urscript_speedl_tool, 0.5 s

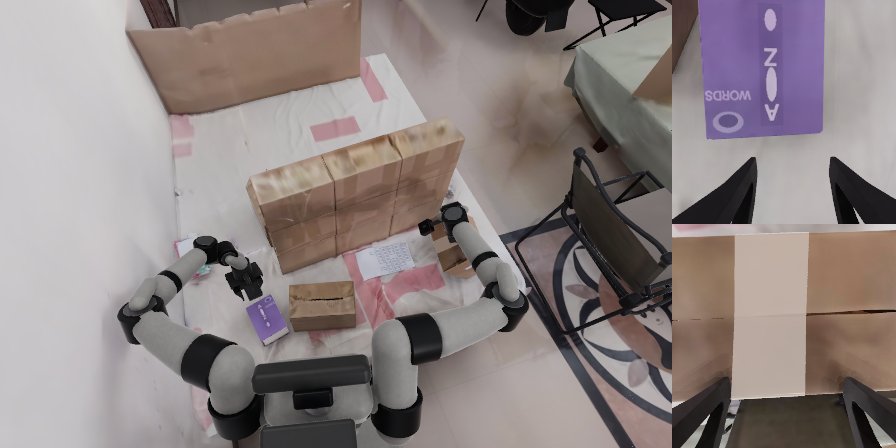R 371 1048 634, 36 93 9, -12 -5 99, 72. L -301 1115 450, 6 93 -36, -85 -14 -50, 45. Camera 1228, -2 84 54, 100 2 0

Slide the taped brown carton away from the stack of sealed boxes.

speedl(in_tool([-0.062, 0.000, 0.017, 0.01, 0.14, 0.00]), a=5) # right
rq_move(51) # right
speedl(in_tool([0.000, 0.000, 0.000, 0.00, 0.00, 0.00]), a=5) # left
rq_move(127) # left
